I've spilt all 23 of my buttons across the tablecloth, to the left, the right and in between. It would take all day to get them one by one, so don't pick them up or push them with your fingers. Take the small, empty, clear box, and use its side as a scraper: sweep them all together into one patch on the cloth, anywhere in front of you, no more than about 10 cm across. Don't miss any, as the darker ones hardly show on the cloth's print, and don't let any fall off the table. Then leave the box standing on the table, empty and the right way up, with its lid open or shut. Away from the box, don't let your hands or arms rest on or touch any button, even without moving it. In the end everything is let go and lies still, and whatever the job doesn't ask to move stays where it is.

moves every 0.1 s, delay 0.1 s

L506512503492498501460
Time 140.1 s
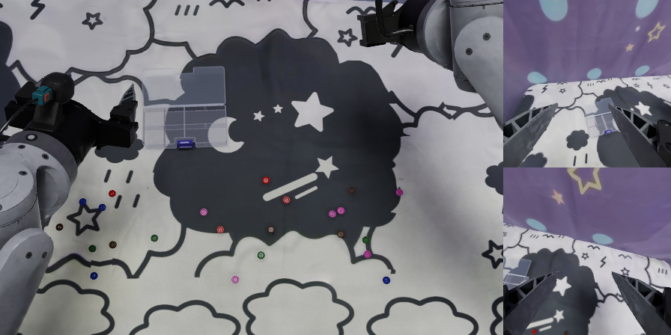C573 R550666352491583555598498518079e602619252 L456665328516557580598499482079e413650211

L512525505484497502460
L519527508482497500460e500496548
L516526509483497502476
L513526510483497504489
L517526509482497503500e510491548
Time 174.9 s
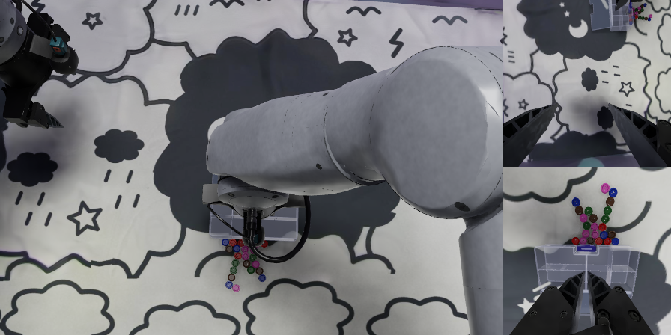C573 R505715298500600500400500504002e539583282 L438685331519598498488500401078e414576270

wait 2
R501499501
R501499501
hold
R501499516
R502499530
R503501524501501500514
R503502507500501500507
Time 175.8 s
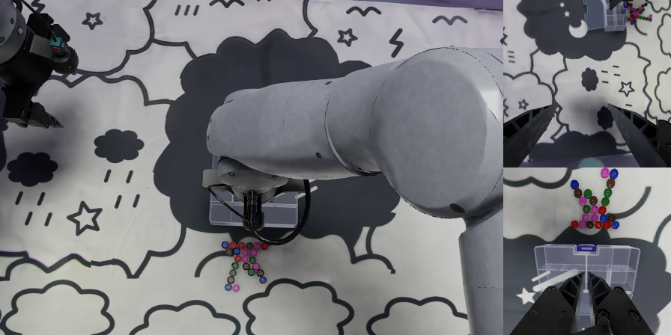C573 R505714304500600500400500504004e539583282 L438685331519598498488500401078e414576270

R501502498
hold
R501502499
R501502498
hold
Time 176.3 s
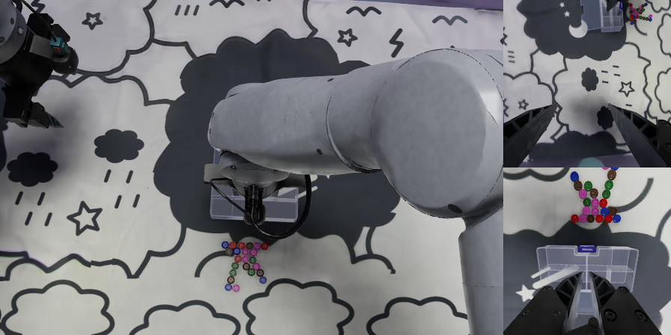C573 R505714305500600500400500505009e539583282 L438685331519598498488500401078e414576270

R501487500500500500513
R500473500500500500513
R505458503501500500540
R511452503501500500540
R518459504501500500540
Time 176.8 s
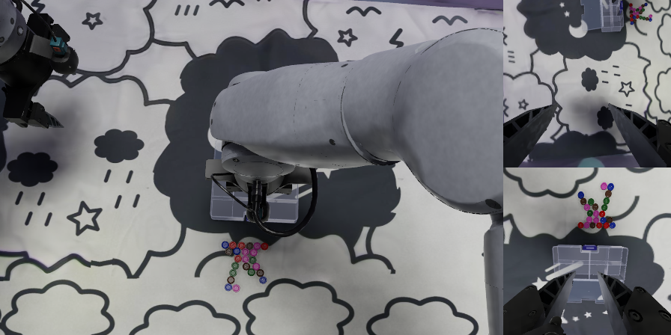C573 R507704304501600499400501505043e542575281 L438685331519598498488500401078e414576270

R520469504501500501526
R527470502501500501513
R532465502
R529467503
R525472503
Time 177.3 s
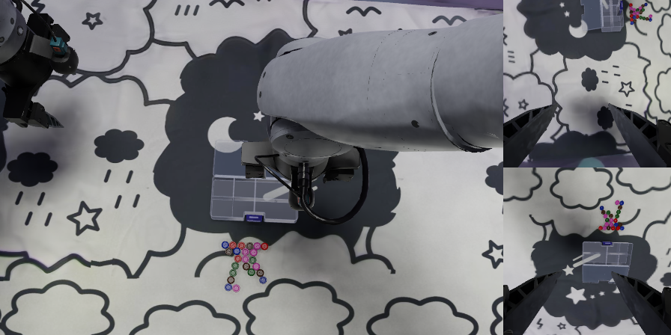C573 R519687304500600499400500504077e552560276 L438685331519598498488500401078e414576270

R514484501
R504493502
R499498501
hold
hold
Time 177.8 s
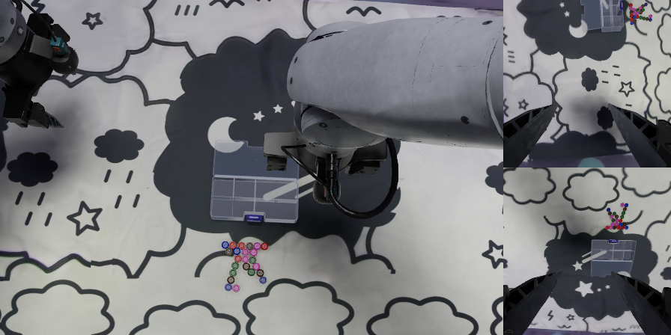C573 R524682305500600500400500505077e557555273 L438685331519598498488500401078e414576270

hold
hold
hold
hold
hold
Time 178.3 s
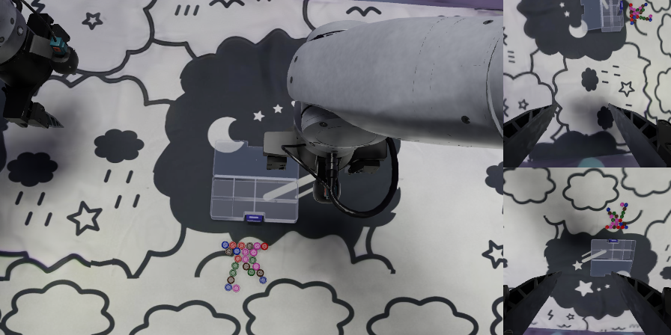C573 R524682305500600500400500505077e557555273 L438685331519598498488500401078e414576270

hold
hold
hold
hold
hold
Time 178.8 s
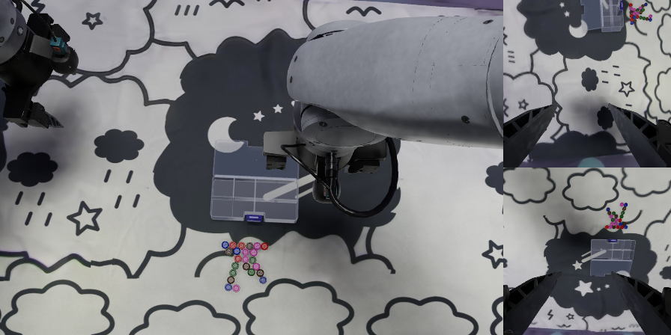C573 R524682305500600500400500505077e557555273 L438685331519598498488500401078e414576270

done
